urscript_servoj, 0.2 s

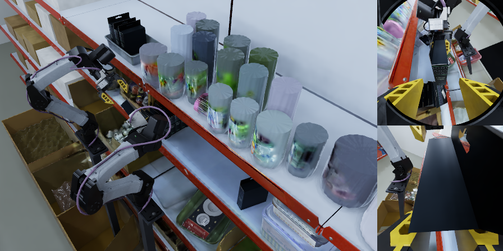R joints 10 29 33 -36 -58 -57, 139 -65 233, 30 91 -28, 87 -14 47, 31. L joints -14 49 71 -78 51 83, 117 69 312, 15 -84 -53, -87 14 -47, 67. Camera -344 -961 1118, 47 58 -67, 77 -63 0
servoj([0.1746, 0.5051, 0.5681, -0.6273, -1.0175, -1.0008]) # right
rq_move(172) # right
servoj([-0.2451, 0.8569, 1.2362, -1.3604, 0.8846, 1.4458]) # left
rq_move(74) # left

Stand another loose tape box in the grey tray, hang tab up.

servoj([0.1766, 0.5053, 0.5681, -0.6273, -1.0176, -1.0008]) # right
rq_move(255) # right
servoj([-0.3244, 0.8434, 1.1889, -1.2647, 0.8389, 1.3475]) # left
rq_move(72) # left
